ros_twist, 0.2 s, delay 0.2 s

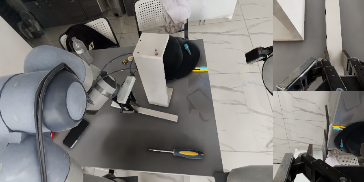R 346 -323 385, 45 0 -90, 1 100 0, 88. L 395 155 42, -18 -47 -86, -94 35 0, 29. Camera -12 -15 868, 52 17 -83, -2 -98 -21

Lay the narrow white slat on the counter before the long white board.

right_twist: {linear: {x: 0.000, y: 0.000, z: 0.000}, angular: {x: 0.00, y: 0.00, z: 0.00}}
right_gripper: {position: 0.088}
left_twist: {linear: {x: 0.033, y: -0.014, z: -0.022}, angular: {x: 0.00, y: 0.00, z: 0.00}}
left_gripper: {position: 0.000}
